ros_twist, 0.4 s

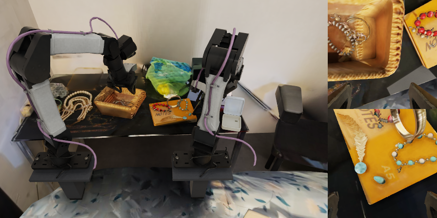R 254 -260 76, 16 62 -77, 96 -28 -2, 85. L 271 38 151, 21 -15 -96, -29 -95 9, 57. Camera -490 -121 713, 75 1 -66, 0 -100 -1

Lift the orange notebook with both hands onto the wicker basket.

right_twist: {linear: {x: 0.000, y: 0.000, z: 0.000}, angular: {x: 0.00, y: 0.00, z: 0.00}}
right_gripper: {position: 0.086}
left_twist: {linear: {x: -0.075, y: -0.122, z: 0.000}, angular: {x: -0.07, y: -0.26, z: -0.39}}
left_gripper: {position: 0.072}
